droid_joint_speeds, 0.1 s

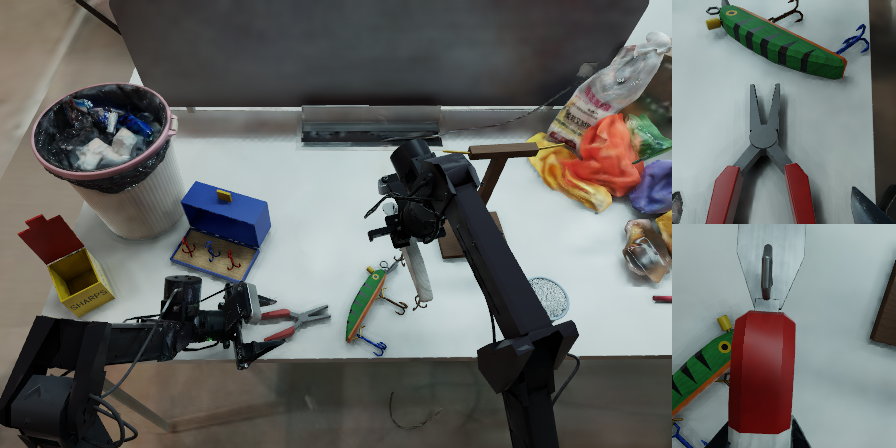R joints 23 133 145 -87 2 5, 457 -110 161, 21 6 -98, 31 -95 1, 24. L joints -4 105 40 14 57 47, 336 138 35, 28 -86 -42, -95 -32 3, 81. Camera -1 6 867, 57 2 -82, 5 -100 1

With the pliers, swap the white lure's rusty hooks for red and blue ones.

[0.00, 0.00, 0.00, 0.00, 0.00, 0.00, 1.00, -0.03, 0.12, -0.03, 0.19, -0.02, -0.05, 0.07]
